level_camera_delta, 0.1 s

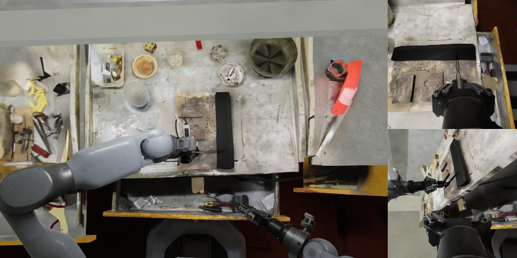R 148 1116 -52, -72 50 48, 50 85 -13, 89. L 13 1170 129, 42 91 1, 3 0 -100, 11. Camera 1215, 0 98 18, 100 0 0

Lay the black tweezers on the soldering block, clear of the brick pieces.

R500500500500500500501 L500500500500500500489
